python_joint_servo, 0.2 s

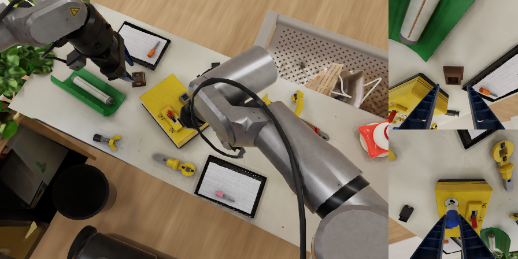R joints -100 -54 92 -86 76 -59 -97, 458 -74 98, 13 22 -97, -87 50 0, 21. L joints -80 44 -67 -56 -83 -71 124, 521 132 52, 8 -25 -96, 88 47 -5, 47. Camera 228 -157 758, 27 10 -96, 35 -94 0
right.servo_j([-1.739, -0.941, 1.602, -1.508, 1.334, -1.037, -1.688])
right.gripper.move(0.021)
left.servo_j([-1.405, 0.766, -1.162, -0.984, -1.456, -1.247, 2.167])
left.gripper.move(0.047)

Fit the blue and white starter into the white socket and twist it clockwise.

right.servo_j([-1.725, -0.928, 1.603, -1.487, 1.335, -1.031, -1.718])
right.gripper.move(0.000)
